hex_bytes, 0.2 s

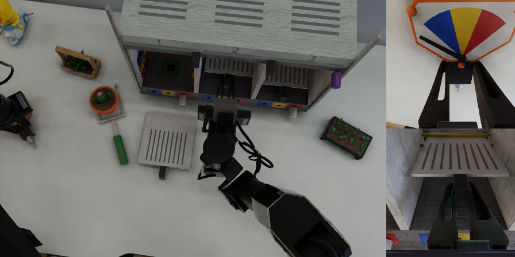R 72 758 299, 12 5 99, 99 0 -12, 14. L -390 832 226, 6 100 -8, 83 0 56, 26. Camera 855, 0 97 26, 100 0 0

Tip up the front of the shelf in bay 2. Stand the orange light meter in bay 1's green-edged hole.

8AC8017F880378A834FFF8008067F7800800800FEA
